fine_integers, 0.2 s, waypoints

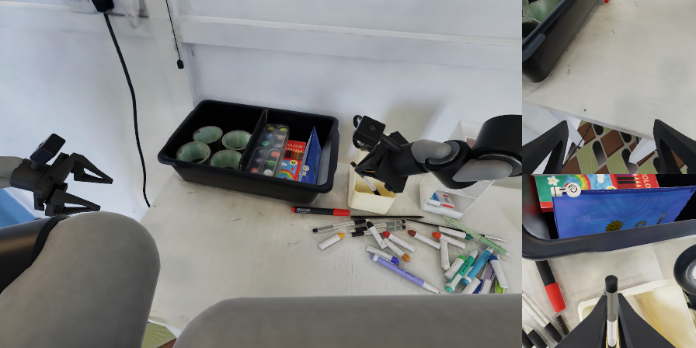R 455 -156 118, 52 43 -73, 82 -49 29, 8. L 406 391 106, 4 -86 -50, -100 -5 -1, 69. Base. Camera 63 61 512, 69 0 -72, -1 -100 -1
45465,-15561,11825,-23968,-15277,-11029,780,40564,39110,10625,16279,-15589,9422,6879,0,0,0

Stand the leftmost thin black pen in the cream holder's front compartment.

44877,-15537,9869,-24268,-15391,-10612,0,40546,39099,10614,16278,-15589,9420,6974,0,0,4
